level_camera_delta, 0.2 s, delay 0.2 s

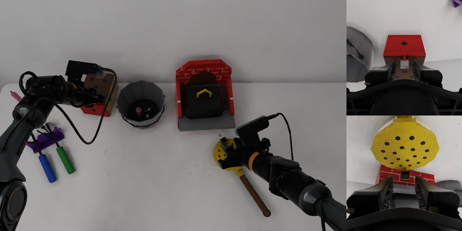R 161 692 245, -28 76 58, -90 -1 -43, 34. L -259 672 388, 7 91 42, -99 0 16, 34. Camera 776, 0 90 44, 100 0 0

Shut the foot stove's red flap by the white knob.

R548469479506517496501 L496465464501499499501
